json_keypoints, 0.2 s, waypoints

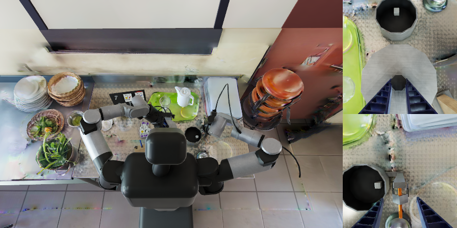R 322 -307 150, 34 -4 -94, -15 -99 -1, 53. L 354 -26 153, -8 -56 -83, -99 14 0, 22. Camera -162 -31 1309, 47 -2 -88, -1 -100 2
{"right": {"points": [281.1, -301.5, 263.1, 327.2, -270.4, 150.7, 316.5, -342.7, 150.1]}, "left": {"points": [364.3, 40.3, 252.3, 333.8, -23.3, 153.1, 375.0, -29.3, 152.9]}}

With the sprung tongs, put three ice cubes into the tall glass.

{"right": {"points": [291.5, -301.2, 287.4, 335.8, -267.3, 174.9, 325.6, -340.9, 173.2]}, "left": {"points": [362.5, 11.4, 246.4, 338.8, -53.1, 146.9, 367.3, -57.1, 146.9]}}
